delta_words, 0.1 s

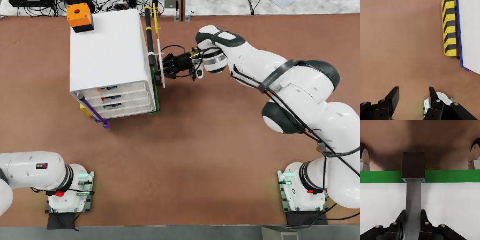R -113 878 586, -93 36 -10, 11 2 -99, 25. L -636 563 393, 0 100 -1, 100 0 3, 50. Camera 1039, 0 93 36, 100 1 0

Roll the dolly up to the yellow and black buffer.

R left 6 near 17 tipnear 1 ccw 1 tipleft 1 close 25 L right 0 tipaway 0 open 1
